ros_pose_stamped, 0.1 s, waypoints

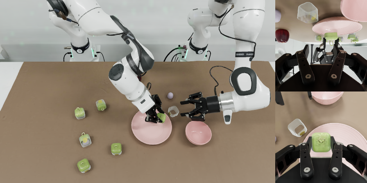R 605 75 82, 9 57 -81, 95 -30 -11, 45. L 583 175 116, -13 -87 -47, 99 -14 -3, 61. Camera 1042 -65 880, -59 3 -81, 3 100 2
right_pose: {position: {x: 0.6051, y: 0.0754, z: 0.0823}, orientation: {x: -0.778, y: -0.549, z: -0.213, w: 0.218}}
right_gripper: {position: 0.0451}
left_pose: {position: {x: 0.5835, y: 0.1751, z: 0.1165}, orientation: {x: 0.642, y: 0.568, z: -0.396, w: 0.331}}
left_gripper: {position: 0.0607}

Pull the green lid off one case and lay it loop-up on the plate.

right_pose: {position: {x: 0.6139, y: 0.0838, z: 0.0474}, orientation: {x: -0.771, y: -0.543, z: -0.234, w: 0.236}}
right_gripper: {position: 0.0203}
left_pose: {position: {x: 0.5196, y: 0.1672, z: 0.1050}, orientation: {x: 0.631, y: 0.647, z: -0.318, w: 0.287}}
left_gripper: {position: 0.0601}
